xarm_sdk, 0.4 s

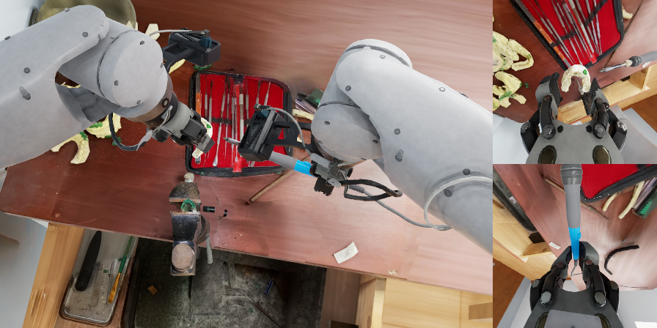R 477 -86 95, 0 0 -100, 98 -20 0, 13. L 501 122 95, 9 -24 -97, -35 -92 20, 55. Camera 237 -12 778, 33 6 -94, 18 -98 0
right.set_servo_cartesian([476.9, -86.5, 95.4, 180.0, -0.1, 78.3])
right.set_gripper_position(89)
left.set_servo_cartesian([500.8, 122.2, 95.3, 168.5, -9.7, -19.0])
left.set_gripper_position(385)

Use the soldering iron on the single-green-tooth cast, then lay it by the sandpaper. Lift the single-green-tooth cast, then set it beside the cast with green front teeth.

right.set_servo_cartesian([479.1, -78.6, 94.8, 180.0, -0.1, 78.3])
right.set_gripper_position(0)
left.set_servo_cartesian([500.9, 122.4, 95.2, 168.4, -9.7, -19.1])
left.set_gripper_position(99)
